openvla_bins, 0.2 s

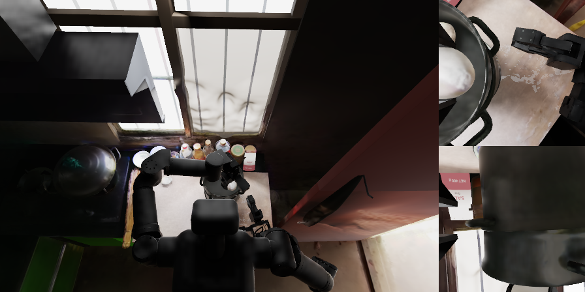R 170 297 1361, -29 -85 44, 8 -48 -87, 32. L 59 199 1274, 6 58 82, -82 50 -29, 57. Camera 1470, 1 -49 -87

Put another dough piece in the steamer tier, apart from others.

128 128 128 128 128 128 76 127 132 140 129 128 128 129
